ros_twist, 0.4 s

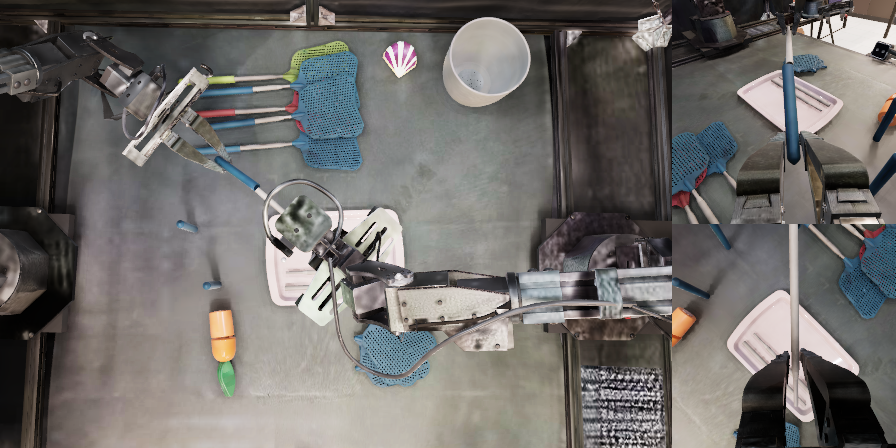R 35 -19 165, 28 33 -90, 76 -64 0, 7. L 157 126 126, -61 -75 -27, -78 63 1, 11. Camera 0 -9 854, 10 -4 -99, 1 -100 4

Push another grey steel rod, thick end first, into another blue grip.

right_twist: {linear: {x: -0.001, y: 0.000, z: 0.000}, angular: {x: 0.00, y: 0.00, z: 0.00}}
right_gripper: {position: 0.000}
left_twist: {linear: {x: -0.001, y: 0.000, z: 0.001}, angular: {x: 0.00, y: 0.00, z: 0.00}}
left_gripper: {position: 0.000}
